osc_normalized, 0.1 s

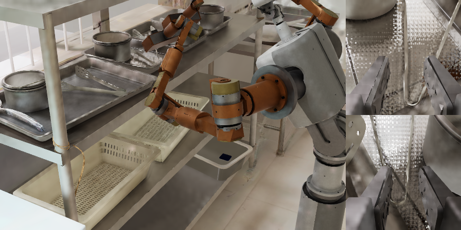R 887 -338 94, 69 -35 -64, -46 -89 -1, 17. L 822 -94 96, 69 -38 -61, -39 -91 14, 22. Base. Camera -275 1498 771, 47 -75 -46, -85 -53 0

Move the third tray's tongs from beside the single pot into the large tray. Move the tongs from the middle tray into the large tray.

[0.043, -0.024, -0.047, 0.020, 0.026, -0.068, 0.61, 0.016, -0.046, -0.059, -0.026, 0.077, -0.026, 0.53, 0.000, 0.000, 0.000]
